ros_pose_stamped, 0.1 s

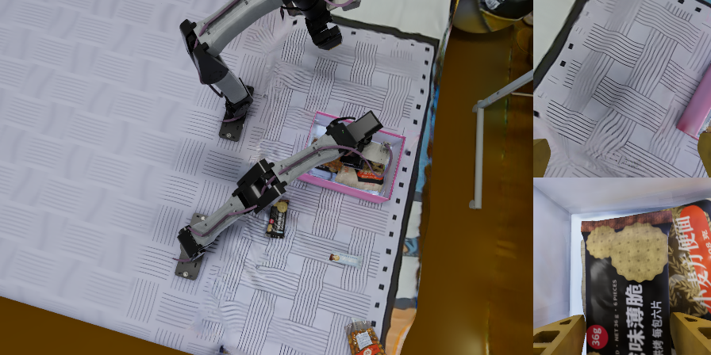R 429 186 61, 48 15 -86, -1 -98 -18, 55. L 218 407 321, 44 26 -86, 51 -86 0, 94. Camera 215 -168 1097, -5 19 -98, 96 27 0
right_pose: {position: {x: 0.4291, y: 0.1857, z: 0.0610}, orientation: {x: -0.964, y: 0.027, z: -0.248, w: 0.086}}
right_gripper: {position: 0.0554}
left_pose: {position: {x: 0.2177, y: 0.4074, z: 0.3215}, orientation: {x: -0.929, y: -0.257, z: -0.257, w: 0.069}}
left_gripper: {position: 0.0944}

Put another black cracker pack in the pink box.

right_pose: {position: {x: 0.4291, y: 0.1847, z: 0.0628}, orientation: {x: -0.964, y: 0.031, z: -0.249, w: 0.085}}
right_gripper: {position: 0.0620}
left_pose: {position: {x: 0.2175, y: 0.4073, z: 0.3213}, orientation: {x: -0.929, y: -0.257, z: -0.257, w: 0.069}}
